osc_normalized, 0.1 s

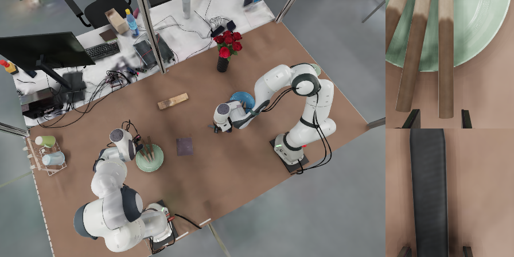R 341 -142 11, -2 1 -100, -75 66 2, 48. L 485 441 103, 11 2 -99, -18 98 0, 41. Camera 56 210 1343, 26 -14 -96, -46 -89 0

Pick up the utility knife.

[-0.001, 0.001, 0.009, 0.000, 0.000, 0.000, 0.00, 0.000, 0.000, 0.000, 0.000, 0.000, 0.000, 0.07]
